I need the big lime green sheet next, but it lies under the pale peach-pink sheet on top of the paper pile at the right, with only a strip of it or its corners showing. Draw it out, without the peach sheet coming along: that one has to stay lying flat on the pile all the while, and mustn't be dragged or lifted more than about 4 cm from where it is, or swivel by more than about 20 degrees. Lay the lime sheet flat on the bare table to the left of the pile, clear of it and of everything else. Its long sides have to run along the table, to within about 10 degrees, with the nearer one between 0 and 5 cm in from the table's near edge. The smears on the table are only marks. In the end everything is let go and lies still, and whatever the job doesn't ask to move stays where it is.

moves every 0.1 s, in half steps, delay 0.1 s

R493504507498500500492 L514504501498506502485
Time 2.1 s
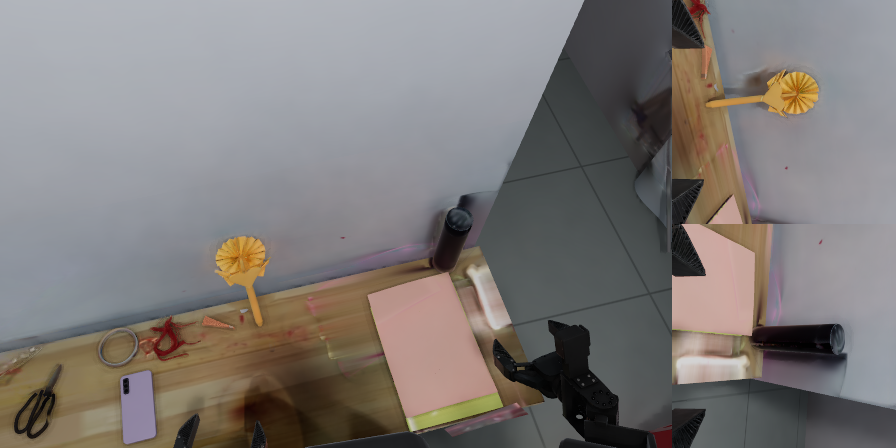C561 R581758338474559576595499532108e584744213 L446760301510528596599499489108e439704162

R487510514498500500492 L526508501495510503485
R475516526496500499485 L551512501495518507473e432504516
R468524531494500499488 L567518502492524509479e416510523
R468516529496498499493 L560514503493524507487
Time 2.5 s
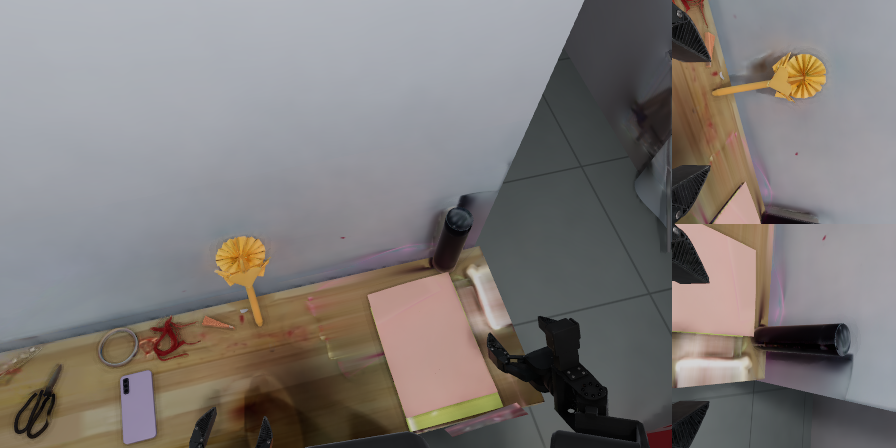C561 R578761341476561575595499531097e585746218 L453763300518533593598503480087e432705164

R470518529496500499489 L556512505495522507480
R467522533494502499492e510508547 L567516502492526509484
R466520530494500499494e510506543 L562514504492522509488
R470518531496498497489 L562512506494522509480
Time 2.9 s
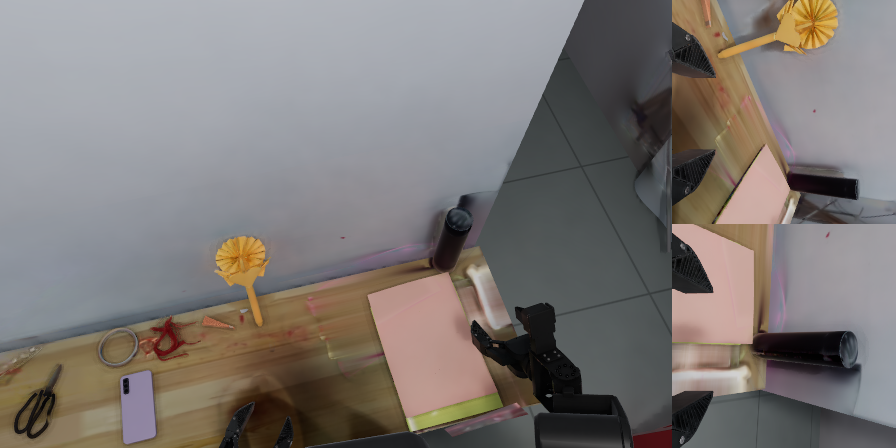C561 R573765346477564573595500530087e585748225 L464767300529539587594507465068e424708168

R465524534494500499491 L570516505492526509483
R468522531494500499493 L562512506493524507488
R467520533496500499489 L562512506495524507480
R465526532494500499491 L568518505492526509483
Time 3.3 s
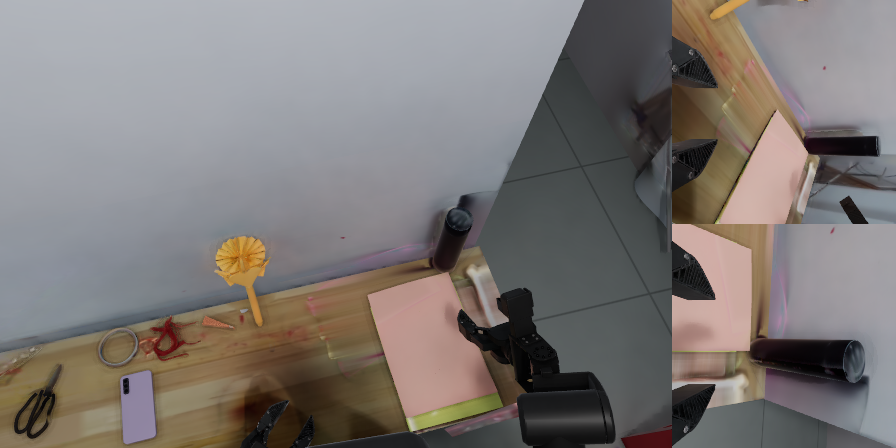C561 R567770353478568570595500530076e584749235 L477772300541548577585510448047e418718176

R466522528494500499494 L564514506493522507488
R468520531496500499489 L564510508495522507481
R465526532494500499491 L569516503493526507484
R468524529494500499493 L562512506495524507488
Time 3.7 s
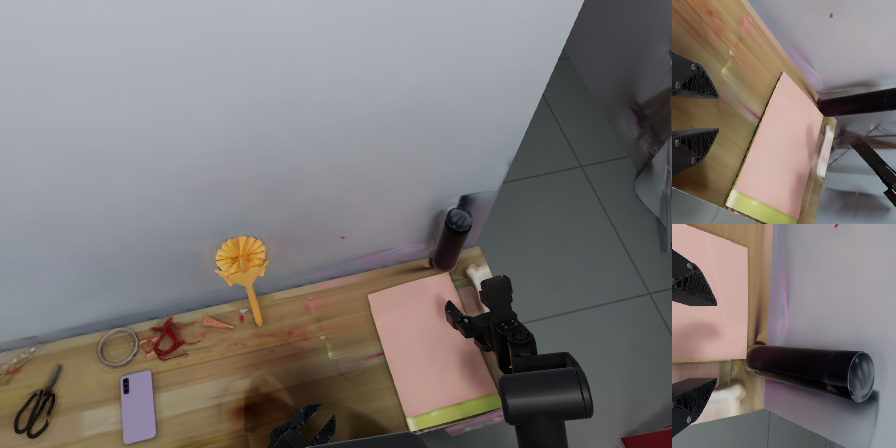C561 R561776359480571568596500529064e581751243 L490777300550557566574511434026e415729187

R468522531496500499489 L560516507494524509484
R467528533494500499491e489498539 L568522505492526509486
R468524529494500501494e493496537 L562518508495524507492
R474522530494500499500 L562518506495524507492
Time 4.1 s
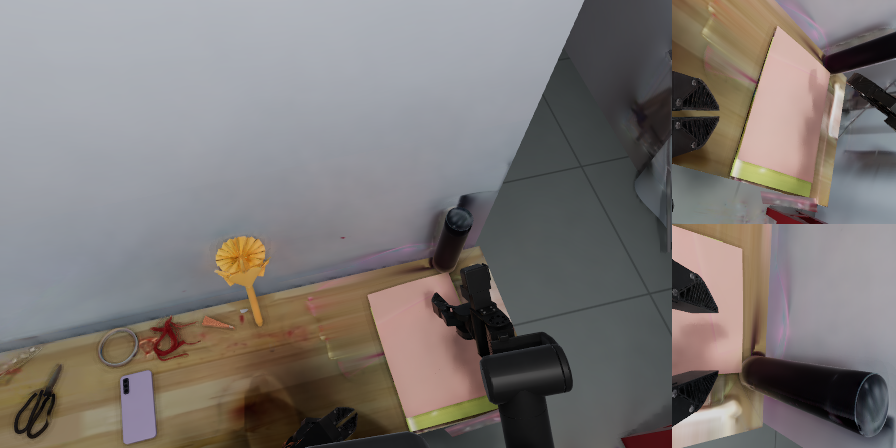C561 R555781364480574565596500529053e577751250 L503782300557564552561511421006e416740204

R470528531494500499500 L564524504492526509495
R469526527494500499500 L560520505494522509500
R470526527496502499500 L557522509494522509500
R468530531494502499500 L566526504492526509500
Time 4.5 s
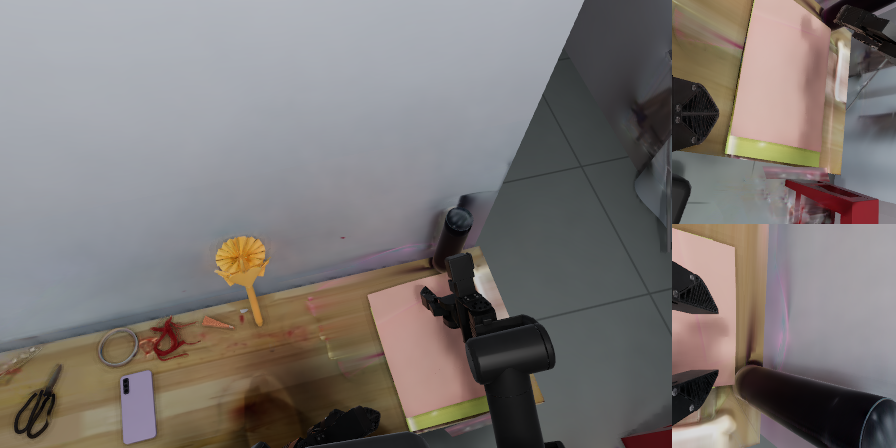C561 R550787370482577562596500528053e574750257 L514787300560570538546509412000e420748222

R469528527e489492535 L558524507494524509500
R470524529496500499500e496490534 L556526505494524509500
R479528527494500497500 L554528504492524511500
R475526524 L550524505492520509500
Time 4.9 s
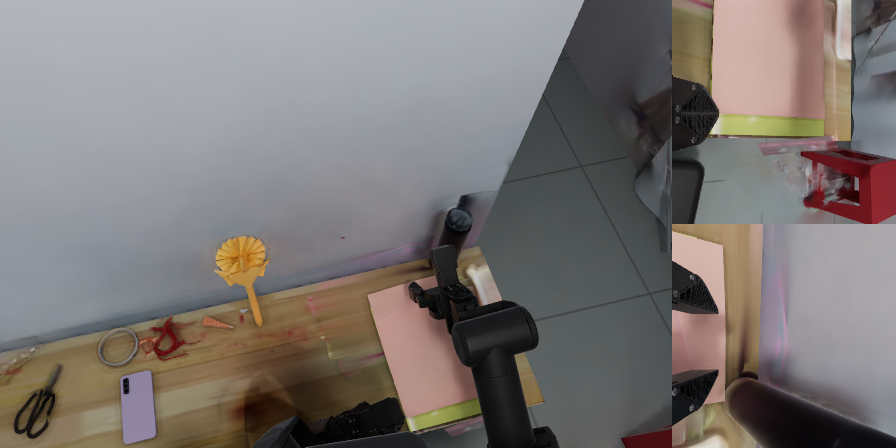C561 R545792375483579559596501527053e571749263 L525792300561575525531506405000e425751238

R483514517498500500500 L531514508497512506500e530502536
R488514512496500499500 L524514502497510504500e524500525
R487514514 L527516499495512503500
R486512512498500500500e509492518 L524514502497510506500
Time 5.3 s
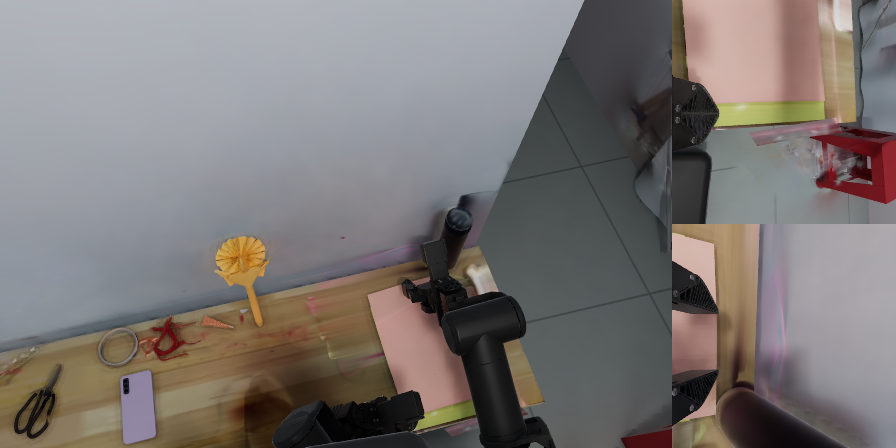C561 R542797379483581557596501527053e569748268 L533797300560579514519503402000e432751248

R488510508e513492517 L520510504499508504500
R498508510 L516508499498508502500
R495508507498500498500 L512508500498506502500
R495504503 L508504501
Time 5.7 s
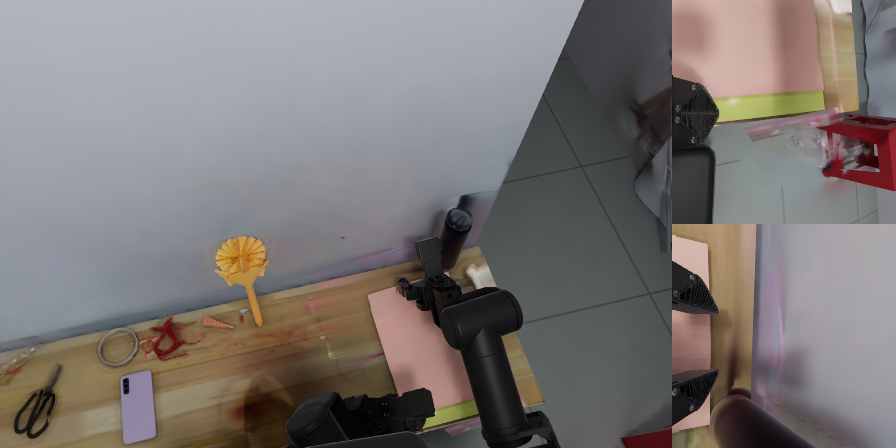C561 R540799380484581556596501527052e570747270 L537799300559580510514501401000e434750253

R493502505e514492511 L508504500500504502500
R495506503e520492512 L511506498498504502500
R503506507 L512506500498506502500
R497504506 L510504500
